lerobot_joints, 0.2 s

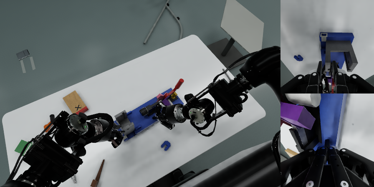R joints 81 -12 -28 95 60 -27 17, 357 -23 37, 41 39 -83, -88 -9 -47, 0. L joints -84 43 17 -87 -63 16 38, 352 148 118, 4 -49 -87, 99 11 -1, 25. Camera 136 167 847, 40 -20 -89, -45 -89 0
{"right_j1.pos": 81.0, "right_j2.pos": -11.7, "right_j3.pos": -27.8, "right_j4.pos": 95.0, "right_j5.pos": 59.6, "right_j6.pos": -27.2, "right_j7.pos": 16.8, "right_grip.pos": 0, "left_j1.pos": -84.3, "left_j2.pos": 43.2, "left_j3.pos": 16.8, "left_j4.pos": -87.0, "left_j5.pos": -62.5, "left_j6.pos": 16.3, "left_j7.pos": 37.7, "left_grip.pos": 28}

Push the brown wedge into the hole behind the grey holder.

{"right_j1.pos": 81.0, "right_j2.pos": -11.6, "right_j3.pos": -28.0, "right_j4.pos": 95.0, "right_j5.pos": 59.6, "right_j6.pos": -27.5, "right_j7.pos": 16.6, "right_grip.pos": 0, "left_j1.pos": -88.2, "left_j2.pos": 49.0, "left_j3.pos": 19.2, "left_j4.pos": -93.8, "left_j5.pos": -65.7, "left_j6.pos": 22.7, "left_j7.pos": 35.6, "left_grip.pos": 45}
